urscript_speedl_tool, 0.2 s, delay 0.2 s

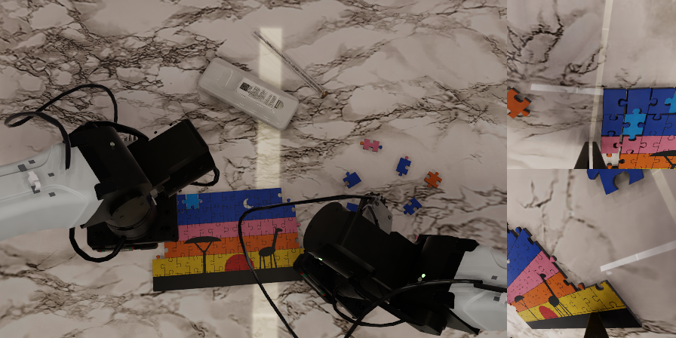R 81 843 155, -44 87 21, 69 47 -55, 0. L -124 843 198, 0 100 0, 100 0 8, 3. Camera 859, 2 95 32, 100 -2 0

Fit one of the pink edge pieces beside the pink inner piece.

speedl(in_tool([0.000, 0.000, 0.000, 0.00, 0.00, 0.00]), a=5) # right
rq_move(255) # right
speedl(in_tool([0.003, -0.001, 0.000, 0.00, 0.00, 0.00]), a=5) # left
rq_move(231) # left
